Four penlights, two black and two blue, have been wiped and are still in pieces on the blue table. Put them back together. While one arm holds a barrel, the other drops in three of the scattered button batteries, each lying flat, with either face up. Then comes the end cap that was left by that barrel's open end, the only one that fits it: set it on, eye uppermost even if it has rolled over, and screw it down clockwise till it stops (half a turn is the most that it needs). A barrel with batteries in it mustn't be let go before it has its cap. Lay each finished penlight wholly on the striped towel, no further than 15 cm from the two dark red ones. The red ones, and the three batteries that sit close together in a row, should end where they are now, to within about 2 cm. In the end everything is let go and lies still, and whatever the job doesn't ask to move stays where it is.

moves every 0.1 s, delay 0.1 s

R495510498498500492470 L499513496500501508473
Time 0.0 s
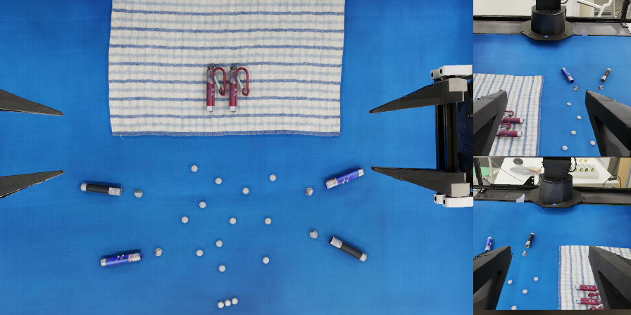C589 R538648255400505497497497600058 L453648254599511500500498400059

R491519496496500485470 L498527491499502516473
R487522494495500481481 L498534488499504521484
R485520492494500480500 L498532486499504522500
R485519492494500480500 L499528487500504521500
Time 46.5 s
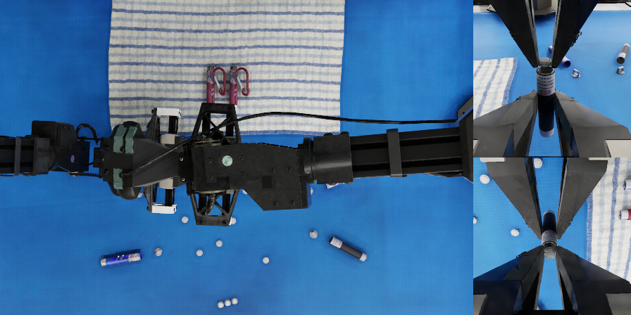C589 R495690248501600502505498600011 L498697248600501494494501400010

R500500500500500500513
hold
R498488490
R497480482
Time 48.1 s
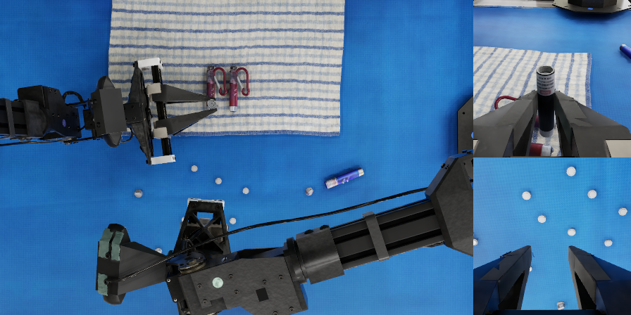C589 R488688217494600503508497600027 L494697271599502514514501401010

R471512499500499506500 L492494538500490500491
R467514514500500506500 L493494538500491499491
R474507516500501505500 L494495527500494499491
R475505520500502504500 L497496515500496500491
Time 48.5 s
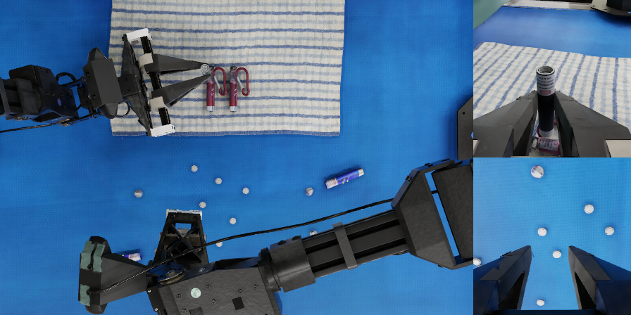C589 R480695215490599503507497600027 L491696284597502524524501403010

R474506522500501504500 L499496505
R472509526500500505500 L500496502
R478504521500501505500 L500496501
R477505522500501505500 L500495501
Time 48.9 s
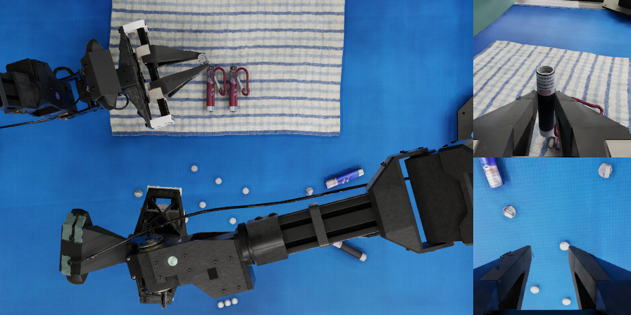C589 R473700222488599504508497600027 L490696286596502526526501404010

R475506522500500505500 L500496501
R474508525500500504500
R478504521500501504500
R484505515500501504500
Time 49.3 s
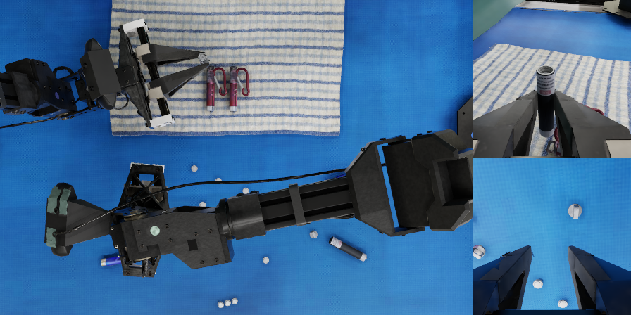C589 R466705230486599504509497600027 L491695286596501527527501404010

R488506507499500503500
R490507503499499503500
R492506502500499503500
R492502503500500503500
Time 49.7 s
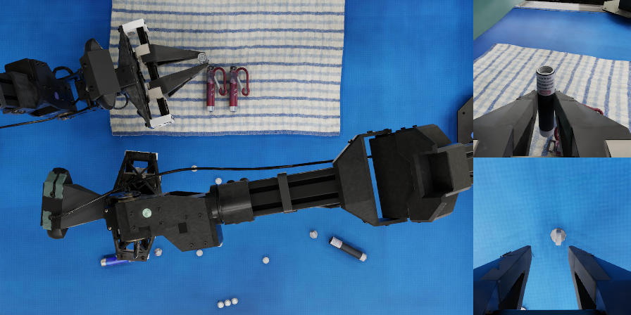C589 R463711233485599504509498600027 L490695286596501527527501404010

R493498503
R495498502
R494497501500500503500
R495499500500500503500
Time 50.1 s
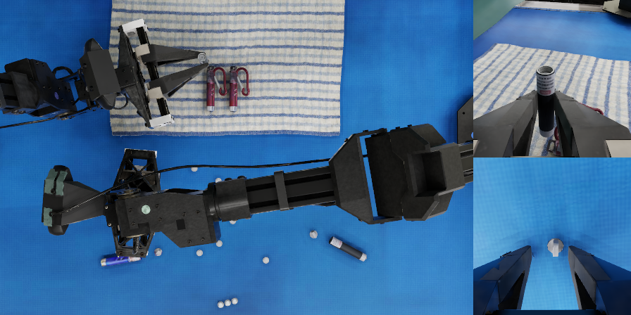C589 R462713234485599504509498600027 L490695286596501527527501404010

R496502500
R498503501
R499503501
R501503501
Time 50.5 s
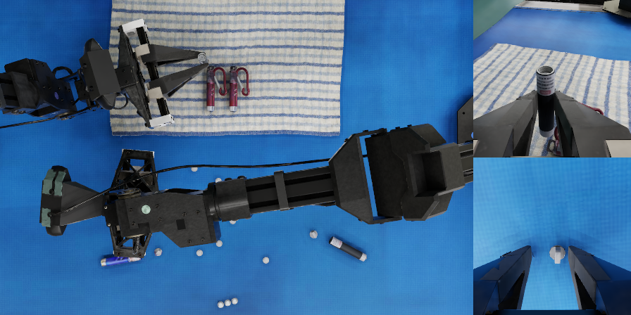C589 R461713233482598503509498600027 L490695286596501527527501404010

R501503501
R502503501
R501503502
R501503501
R501502501
R501503501
R501503501
R501503501
R502503501
R501503501
R501503501
R501503501
R502503500
R501503501
R501503501
R501503502
R501502502
R502503500
R502503500
R501503501
hold
R501503501
R502504501
R502499503
R502494506
R501494506
R501495506
R502495506
R501495505
R501496506
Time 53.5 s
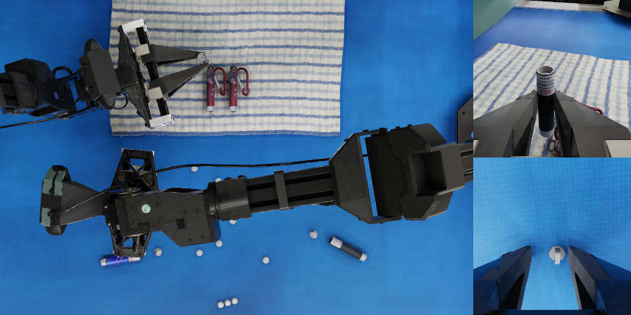C589 R461713234482598503509499600027 L490695286596501527527501404010

R501495505
R501495506
R501496506
R501496506
R501496505
R501496505
R500495505
R501495505
R500494505
R501495505
R501495506
R501495505
R501496506
R501495506
R501495505
R501495505
R500494505
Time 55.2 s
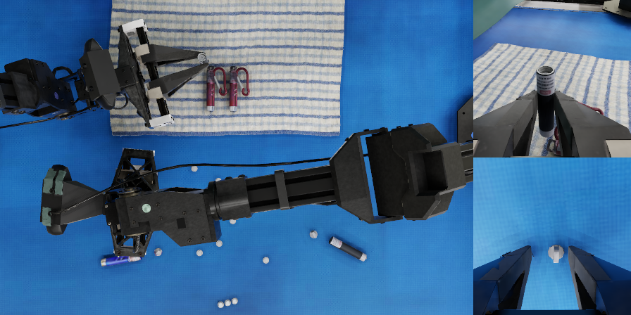C589 R461713234482598503509499600027 L490695286596502527527501404010

R500495505
R500496504
R499495503
R498496503
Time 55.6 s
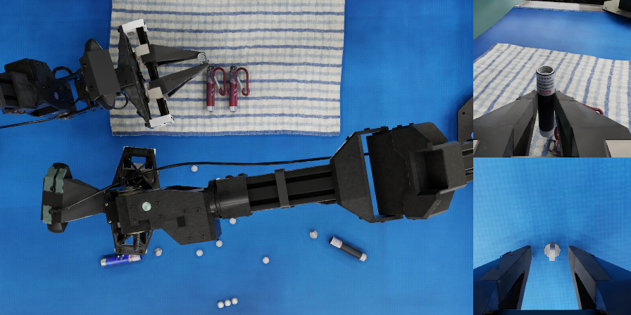C589 R462713235483599503509498600027 L490695286596502527527501404010

R498496502
R499496502
R499496501
R499496497
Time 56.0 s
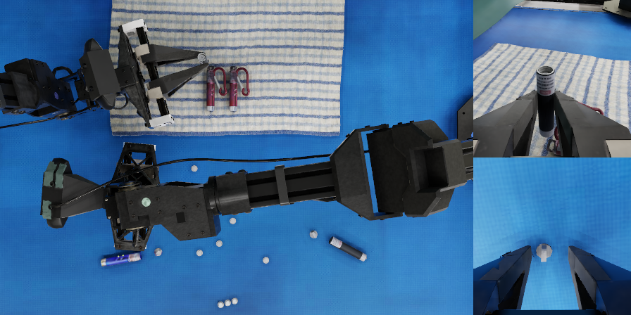C589 R461713236483599504510498600027 L490695286596501527527501404010

R499497496
R499497496
R499496496
R499497496
R499497497
R499497498
R499497498
R499497498
R499497499
R499498499
R500499498
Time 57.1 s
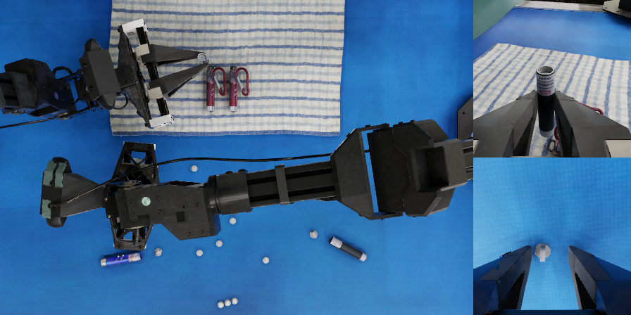C589 R461713236483598504510498600027 L490695286596501527527501404010

hold
hold
R500500500500500500473
R501502500500500500473
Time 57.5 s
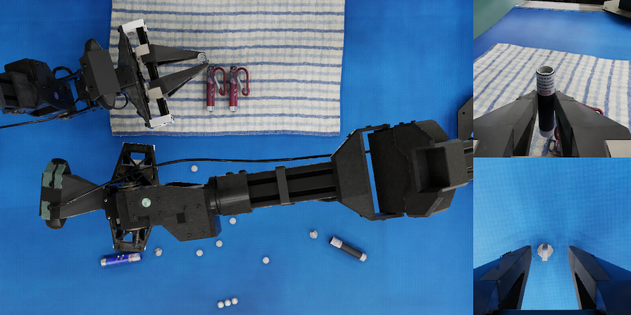C589 R461712236482598504509498600021 L490695286596501527527501404010

R501501501500500500485
hold
R501502500
hold
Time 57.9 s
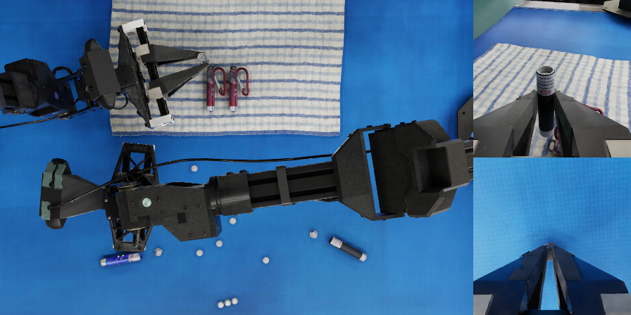C589 R461712236482598504509498600003 L490695286596501527527501404010

R501479500
R500456500
R503439504
R507434508500498502498
R517451516500495502498
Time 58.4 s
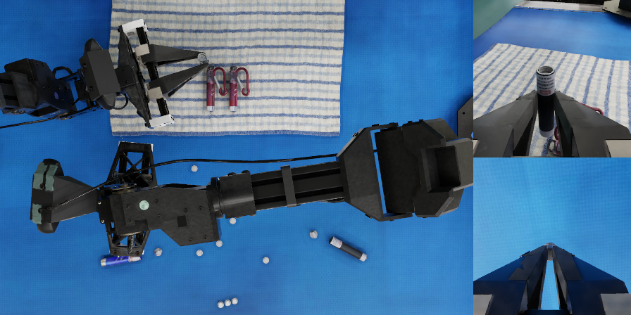C589 R463700236484599504508497600003 L490695286596501527527501404010

R524470523499493501498
R528484530499493501498
R529491534500494500498
R530494535500494500498
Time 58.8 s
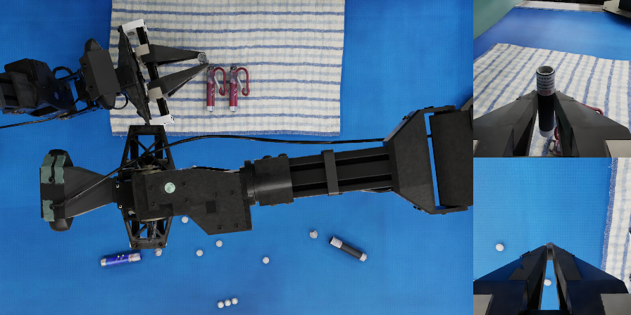C589 R471687242481598502498498600003 L490695286596501527527501404010

R529494534500494500498
R525494536500494500498
R521494538500494499498
R519494540499494499498
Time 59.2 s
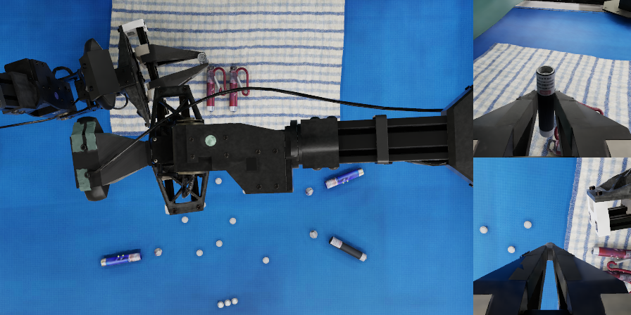C589 R480683253480598500487497599003 L490695286596501527527501404010

R515493542499494499498
R512494543499494499498
R511494542499494499498
R510502540499495499498
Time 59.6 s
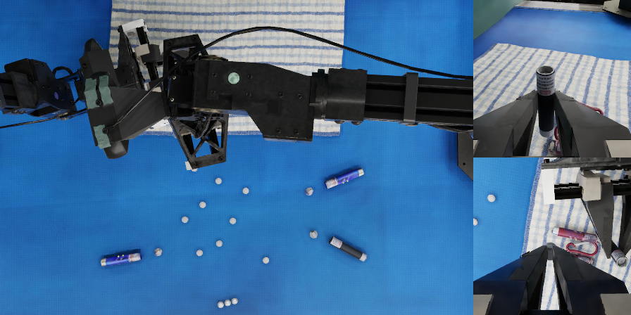C589 R484678267479598498477497597003 L490695286596501527527501404010

R509508535499497499498
R508512530499498498498
R505510522
R503513517
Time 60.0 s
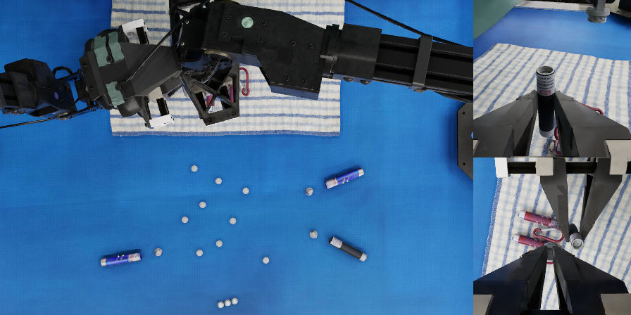C589 R487678278479598497472497596003 L490695286596501527527501404010

R503516514
R503518513
R503518511498502498498
R502518509498501498498
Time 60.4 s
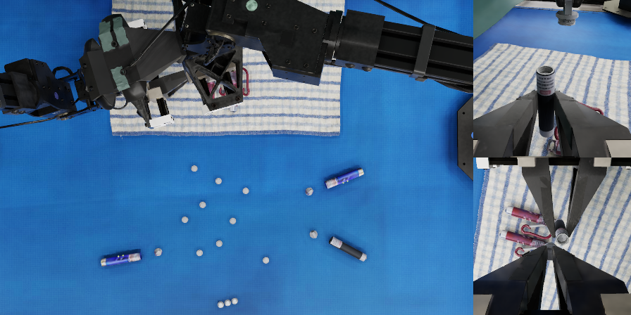C589 R487679282478598497471496596003 L490695286596501527527501404010

R502518509
R502518510498502497498
R502519509498502497498
R502518507498501497498
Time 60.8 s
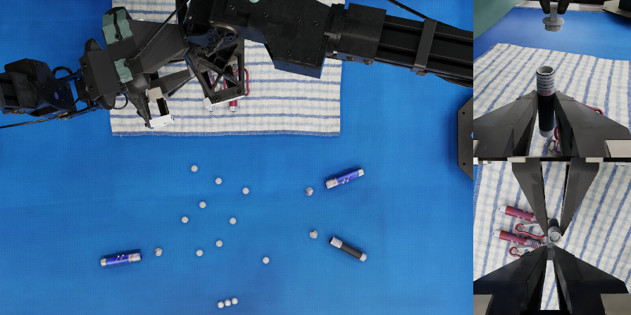C589 R488680284478597497471496596003 L490695286596501527527501404010

R502518505499501497498
R501517504499501497498
R501516503498501497498
R502516503498501497498
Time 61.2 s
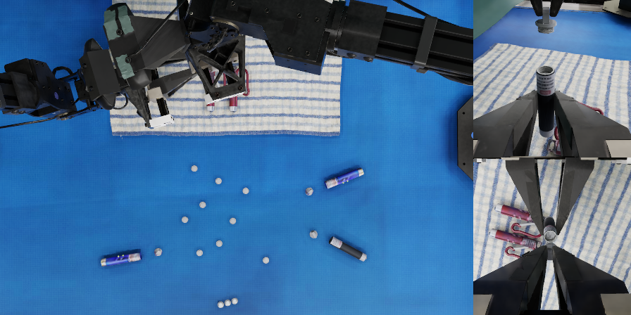C589 R488680285477597497471496596003 L490695286596501527527501404010

R501516502498501497498
R501514503499501497498
R501509503
R500504501
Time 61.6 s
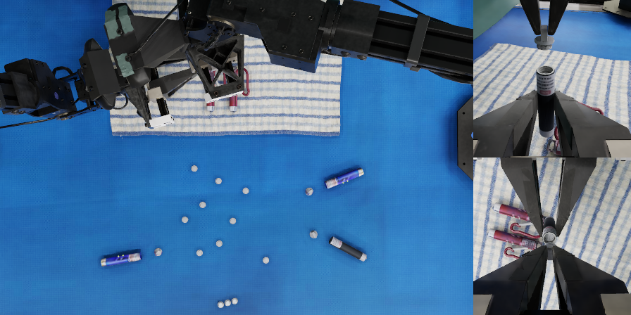C589 R488683285480598496472498596003 L490695286596501527527501404010

R501502500
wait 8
R498499499
R497499498
R497499498
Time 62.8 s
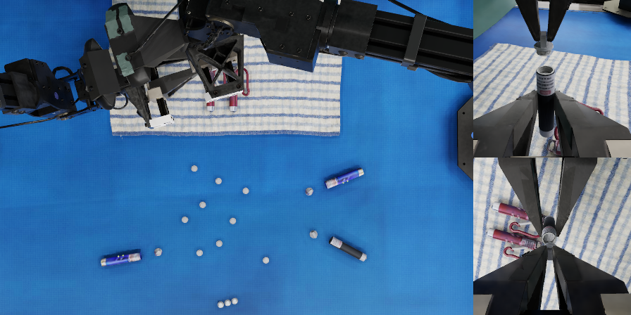C589 R488684285481598496472498596003 L490695286596501527527501404010

R496498498
R496497498
R496497499
R496497499
R496497499
R496496499
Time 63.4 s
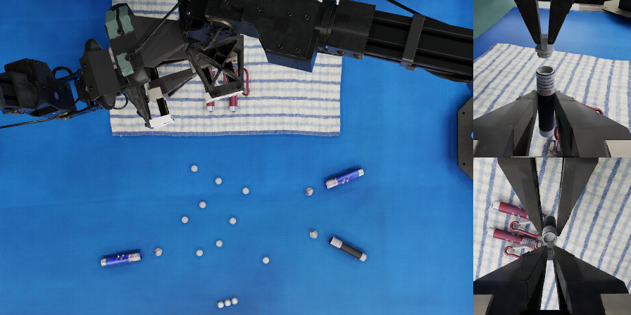C589 R488685285481598496472499596003 L490695286596501527527501404010

R497497499
R498499499
hold
hold
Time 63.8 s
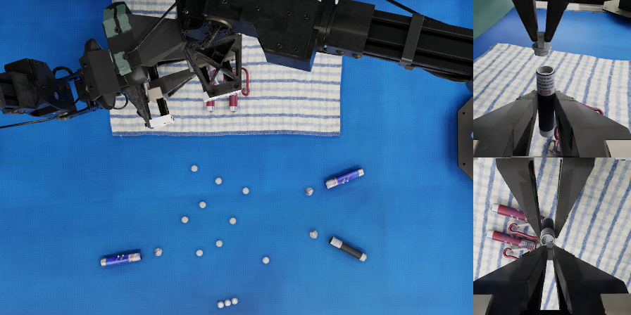C589 R488684285481598496472498596003 L490695286596501527527501404010

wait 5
R500502500
R500505500499500499498
R501507499
R501508500
R501506500500500498498
R501508500
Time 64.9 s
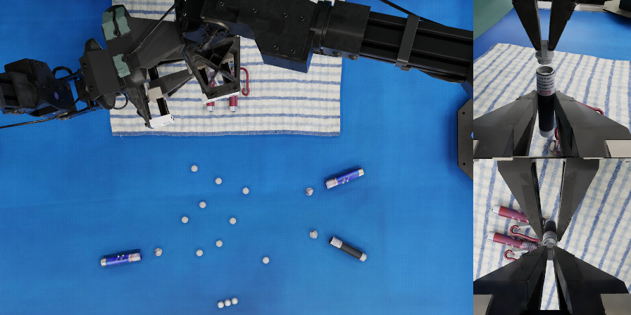C589 R487686285482598496472499596003 L490695286596502527527501404010

R501510500
R501507500499500499498
R501507500
R502510500499500498498
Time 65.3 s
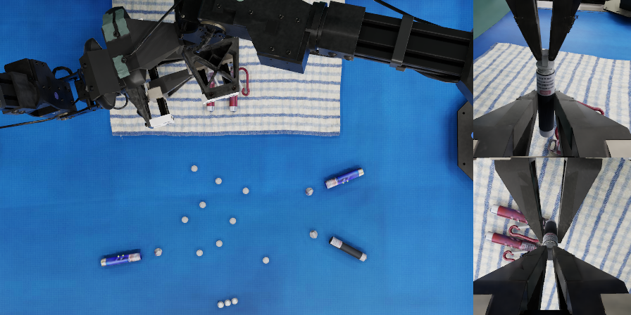C589 R488687285483598496472499596003 L490695286596502527527501404010

R502512500
R500500500500500500498
R500500500 L501497499
L501497499
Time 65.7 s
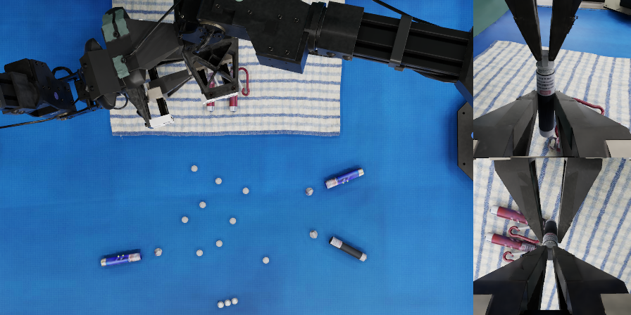C589 R487688285483598496472499596003 L490696286596502527527501404010

L501498500
L501498500
R500504501500504501498
R500507501500508502498 L501498500
R501509501500515501498 L501498499
R502510500499520500498 L501498499
R502509500500522500498 L501499497
